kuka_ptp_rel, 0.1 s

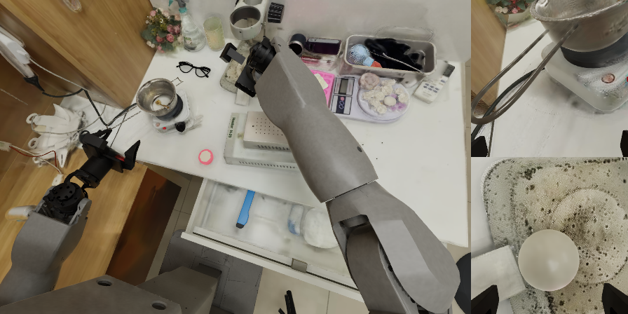R joints -55 -32 63 76 -7 -41 43, 748 -65 67, 40 35 -85, 90 -32 29, 71. L joints -29 15 0 -132 -5 35 1, 452 249 92, 93 0 -36, -12 -95 -30, 90. Camera 323 -211 613, 27 20 -94, 27 -95 -13

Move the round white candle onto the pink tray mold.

R: PTP_REL {A1 -0.04, A2 0.61, A3 0.10, A4 -0.79, A5 0.14, A6 0.14, A7 -0.21}
R: GRIP(72.2)
L: GRIP(89.3)
